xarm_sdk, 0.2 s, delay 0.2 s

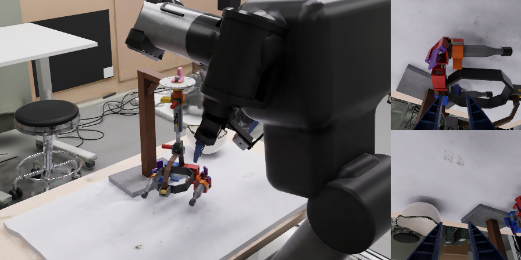R 336 -251 159, 49 19 -85, -37 93 -1, 33. L 338 -25 146, 33 9 -94, -47 88 -8, 29. Camera -554 884 768, 65 -65 -40, -71 -70 0
right.set_servo_cartesian([335.7, -250.5, 159.4, -179.1, 31.8, -157.5])
right.set_gripper_position(276)
left.set_servo_cartesian([338.3, -25.0, 146.1, -175.0, 19.1, -150.3])
left.set_gripper_position(244)

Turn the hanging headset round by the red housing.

right.set_servo_cartesian([335.6, -250.6, 159.4, -179.1, 31.9, -157.5])
left.set_servo_cartesian([339.8, -33.6, 143.6, -176.9, 20.2, -152.9])
left.set_gripper_position(235)
